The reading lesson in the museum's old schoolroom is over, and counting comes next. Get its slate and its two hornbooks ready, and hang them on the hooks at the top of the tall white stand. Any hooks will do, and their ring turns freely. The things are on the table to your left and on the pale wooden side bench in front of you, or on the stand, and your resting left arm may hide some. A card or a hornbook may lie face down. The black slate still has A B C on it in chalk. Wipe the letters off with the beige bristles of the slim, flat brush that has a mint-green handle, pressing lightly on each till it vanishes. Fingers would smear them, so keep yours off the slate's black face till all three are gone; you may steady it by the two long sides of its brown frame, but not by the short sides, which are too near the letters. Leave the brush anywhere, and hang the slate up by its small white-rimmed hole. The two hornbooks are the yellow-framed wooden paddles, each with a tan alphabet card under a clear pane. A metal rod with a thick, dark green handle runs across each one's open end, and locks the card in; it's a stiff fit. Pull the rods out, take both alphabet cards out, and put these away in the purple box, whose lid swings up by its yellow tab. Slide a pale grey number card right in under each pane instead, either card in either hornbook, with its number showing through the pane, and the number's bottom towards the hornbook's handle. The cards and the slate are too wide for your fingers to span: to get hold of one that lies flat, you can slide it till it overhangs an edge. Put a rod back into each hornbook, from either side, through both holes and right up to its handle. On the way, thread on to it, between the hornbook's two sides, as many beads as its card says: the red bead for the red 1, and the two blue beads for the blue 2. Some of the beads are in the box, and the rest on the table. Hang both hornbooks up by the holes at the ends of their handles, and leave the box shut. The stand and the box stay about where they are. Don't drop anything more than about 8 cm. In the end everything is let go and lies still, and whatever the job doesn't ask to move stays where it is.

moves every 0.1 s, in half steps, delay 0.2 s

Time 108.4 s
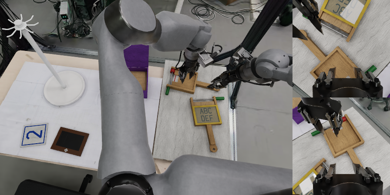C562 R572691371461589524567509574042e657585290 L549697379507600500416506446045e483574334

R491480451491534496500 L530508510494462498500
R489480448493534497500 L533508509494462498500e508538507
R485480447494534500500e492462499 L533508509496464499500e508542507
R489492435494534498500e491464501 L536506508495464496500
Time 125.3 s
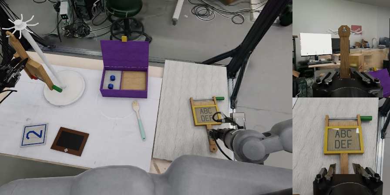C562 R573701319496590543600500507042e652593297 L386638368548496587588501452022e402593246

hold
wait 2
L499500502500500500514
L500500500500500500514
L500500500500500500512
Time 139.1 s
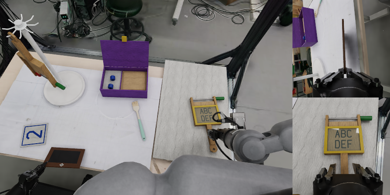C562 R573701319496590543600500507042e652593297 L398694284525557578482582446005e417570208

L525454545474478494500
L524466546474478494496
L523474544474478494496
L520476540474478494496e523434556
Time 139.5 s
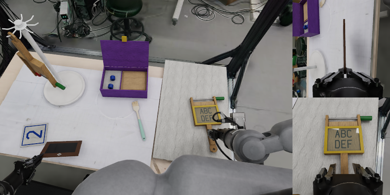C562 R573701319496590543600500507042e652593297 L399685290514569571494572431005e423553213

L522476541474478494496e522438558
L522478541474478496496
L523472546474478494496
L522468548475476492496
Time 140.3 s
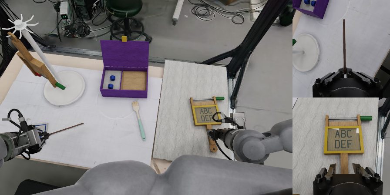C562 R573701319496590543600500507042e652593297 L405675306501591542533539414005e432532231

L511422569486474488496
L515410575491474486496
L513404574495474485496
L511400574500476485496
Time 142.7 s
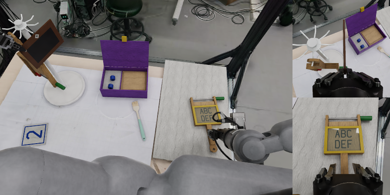C562 R573701319496590543600500507042e652593297 L401614354517593533585503447005e437526256

L503498503
L503498503
L503498503
L503498503
L503498503
L503498503
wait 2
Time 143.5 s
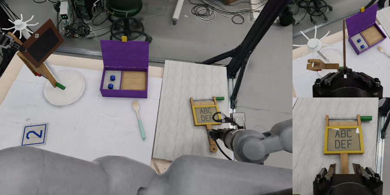C562 R573701319496590543600500507042e652593297 L401614354517593533585503447005e437526257

hold
L491498507495500502496
L483498517491498505496
L483498515493498506496
L487500510
L486502509497500503496
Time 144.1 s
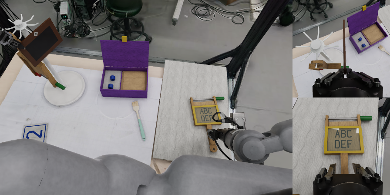C562 R573701319496590543600500507042e652593297 L400614356516594530585503447005e438526261

L488502508
L489502506
L489502506
L490504504
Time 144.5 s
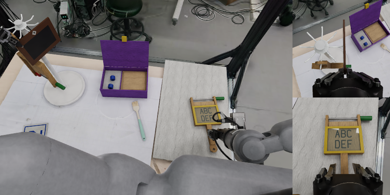C562 R573701319496590543600500507042e652593297 L397614358514595528585503447005e438527265

L490504504
L490504504
L489504506
L494502504
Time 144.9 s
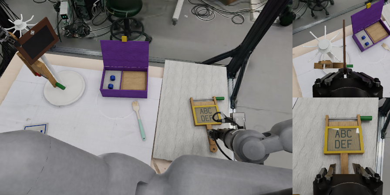C562 R573701319496590543600500507042e652593297 L395615359514595528585503447005e437528266

hold
hold
hold
L500500500500500500516
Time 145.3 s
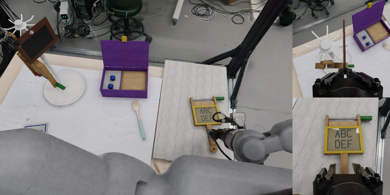C562 R573701319496590543600500507042e652593297 L394615360514595528585503447005e436529267

L500500500500500500516
L500500500500500500513
hold
hold
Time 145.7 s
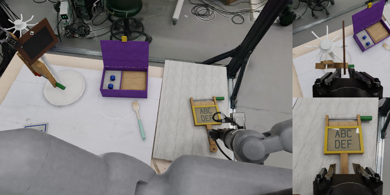C562 R573701319496590543600500507042e652593297 L395615360514595528585503447018e436529267

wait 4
L495472491
L490444483
L474440507507494499480
L466452532512490496480
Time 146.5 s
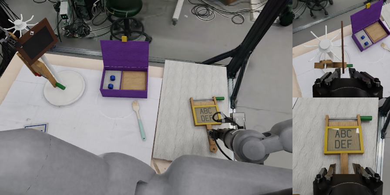C562 R573701319496590543600500507042e652593297 L395612358515595527584502446020e436529267

L465478550516488493490
L466492564518488492500
L465500566517488490500
L476500544511492494500
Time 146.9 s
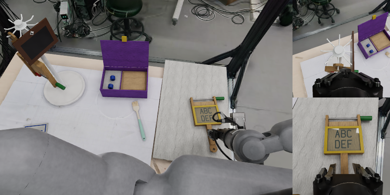C562 R573701319496590543600500507042e652593297 L388604365516591537588504452000e434532269

L478510545510492496500
L477518558514490493500
L483520536509492495500
L494524515
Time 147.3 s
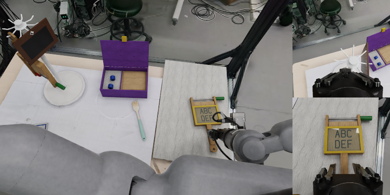C562 R573701319496590543600500507042e652593297 L383605376518586547591504459000e429538273

L502530512
L505538504
L505538498
L505520483
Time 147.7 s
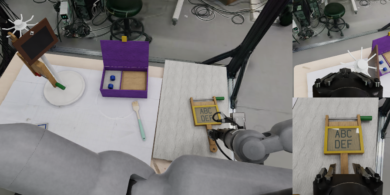C562 R573701319496590543600500507042e652593297 L381611380517585550592504461000e426541274

L504508467
L509500461500496500500
L516502459
L526502463496496499500
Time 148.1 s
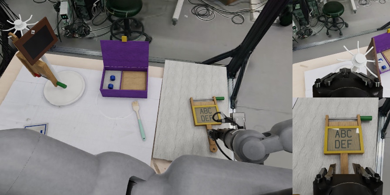C562 R573701319496590543600500507042e652593297 L382614376518585550592503462000e425540270

L529502466496494500500
L536500476
L542500480498496499500
L544504487e534466490
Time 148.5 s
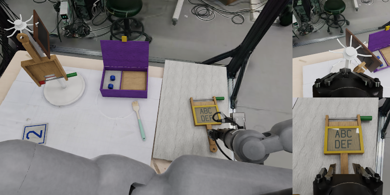C562 R573701319496590543600500507042e652593297 L386614370515586549593504465000e428535262

L543502494498496499500e539464499
L537506500495494502500
L538508507496494500500
L540504518496496499500
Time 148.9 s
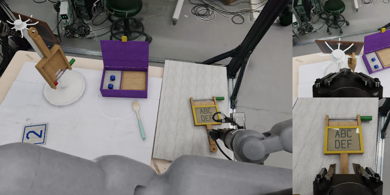C562 R573701319496590543600500507042e652593297 L394614369513586549595504468000e434529260

L536502523496496500500e533480530
L527502530e537480541
L519504529497498501500
L508506529497496501500
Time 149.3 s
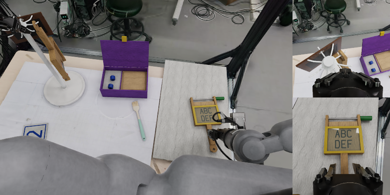C562 R573701319496590543600500507042e652593297 L402614373512587548596503471000e439526263

L504500532497496501500e526494543
L501498530e529494546
L493500523499496504500
L488504519
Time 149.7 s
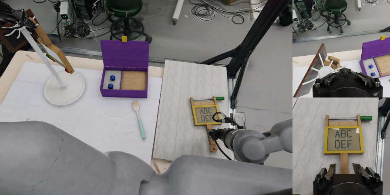C562 R573701319496590543600500507042e652593297 L404614379511588547596502473000e443525271

L492500520
L492490514498498499500e522500532
L491480505e527494528
L480442479
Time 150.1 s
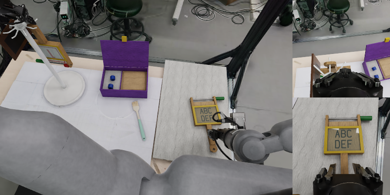C562 R573701319496590543600500507042e652593297 L403614383510588547597503474000e445525276

L481410456
L483432472
L490474492
L498502495
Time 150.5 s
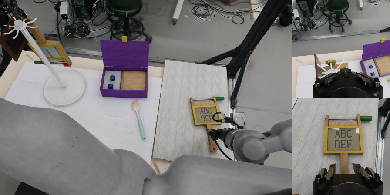C562 R573701319496590543600500507042e652593297 L401603379510588546597503475000e449523276

L498504495
L497504497
L497502497e507498505
L497502497e509498504
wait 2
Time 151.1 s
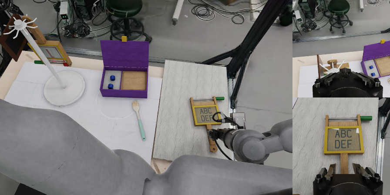C562 R573701319496590543600500507042e652593297 L400601378509588546597503475000e450522275

hold
R501526513504500501500 L516506491496512505500
R502554527508498501500 L532512485490524509500
R508554518507500499500 L530512489491520507500
R506538513 L535514488491524507500
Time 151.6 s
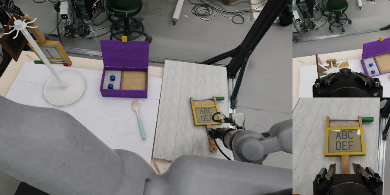C562 R572704321495589545600501508042e651595297 L402602377510589544595505469000e451522276

R501530513 L542520480489532511500
R503518510500500500460 L551520481487534512500
R503508503500500500460 L551520480487534512500
R503502499500500500471 L545518484487532510500
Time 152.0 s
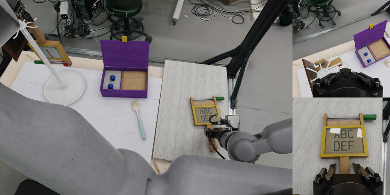C562 R573711324496588547600501508036e649600299 L409605374511593535586508450000e455521278

R503502499500500500479 L538516485488526508500
R503502499500500500479 L530514489493520508500
R503502499500500500479 L520508493497512503500
L515506495497510503500
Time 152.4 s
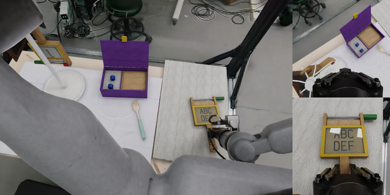C562 R573712325495588547600501508022e649600299 L417608371510596524573509433000e460519280

L516506493496512505500
L519508495497510503500e498500495
L515508495495508502500e493500495
L514504497497508501500
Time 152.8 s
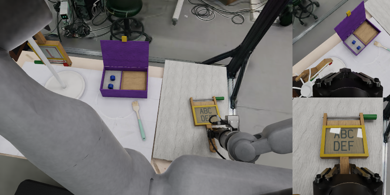C562 R573712325495588547600501508022e649600299 L420609370509597521567510427000e462519280

L513502499499508502500
L512504496497508503500
L512502496497508503500
L507502499
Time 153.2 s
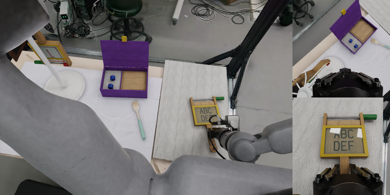C562 R573712325495588547600501508022e649600299 L423610369509598518563509423000e461519279

L503502499
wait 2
R499488504500492500490 L522512494496516505500
R494474509500482500490 L544524487493530508500
R488476519500472500490 L557530486492536510500
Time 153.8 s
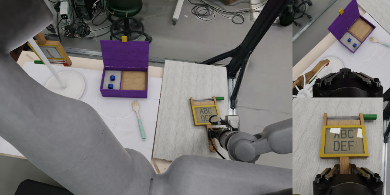C562 R573712325495588547600501510022e650599298 L424611368508598516559509420000e463518280

R486486525502464501490 L555532487492536510500
R491492529503464499490 L556534488494536510536
R493494529503464499490e520472478 L558536491494538509536e509494493
R490494530504464501490e520476478 L560538490495538507528e501496492
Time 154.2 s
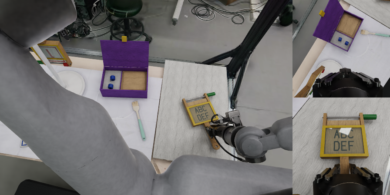C562 R569709327484589543595501532022e653592295 L434616366504599510536508407004e468517280

R493496529502466501490 L562538495498538506509
R490494530503464499490 L562540495498538506500
R491492533504464500490 L564542497500538506500
R496494522503480499490e503488493 L538528496499522504500e486502497
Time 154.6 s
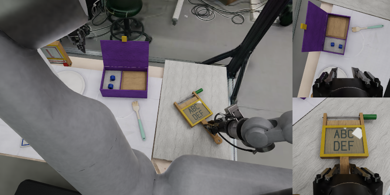C562 R566709330472589537582502557022e655586292 L446624365500600507508507401036e470516280

R497494523503480499490e502492494 L538530496499522502500e475504497
R487494523502468501490 L550538505502530501500
R497494525503480499490 L546530499499522502500
R495494524503480499490 L539532499501522503500
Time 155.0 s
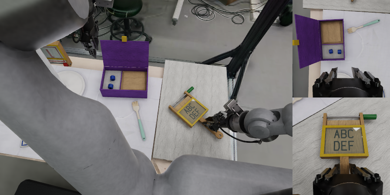C562 R564709333465588531568502573022e655583291 L455631366498600507488507401036e470516280

R488494519502468501490 L548540504503532503500e484508507
R494494526504478501490 L542534497499524502500e475508507
R496494526503480499490 L545534501501522498500
R487496521500470500490 L549540507504530501500
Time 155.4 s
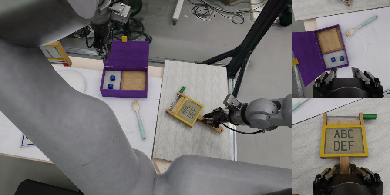C562 R562709336460588524554502584022e653579293 L464638366497600509469507405036e470517282

R490492524503478499490e493498508 L542534497500524500500
R497500525504482500490e495504507 L542534497499524502500e493510517
R487504516501476503490 L548542504503530503500e491512522
R493504517502484501490 L544536498502522501500
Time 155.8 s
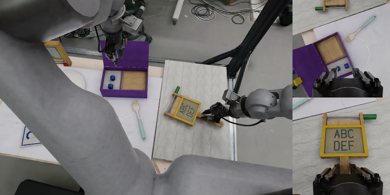C562 R560709338457589517539501592022e651578295 L472645367497599510452508413036e469518285

R497506514 L542534497500524500500
R497512503 L548540504502532501500
R495510502 L541534499501522503500
R496502505 L539534499501522503500e495516524
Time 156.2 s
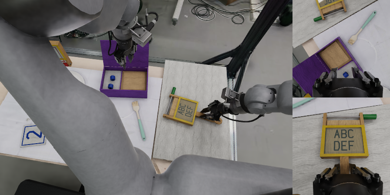C562 R560711340455588513530501595022e649579297 L481652368498599513436509424036e469521289

R497500503 L550540505503532503500e492520531
R497500503 L544534498500522500500
R497500503 L542534497500522500500
R497500503 L547542506504532501500
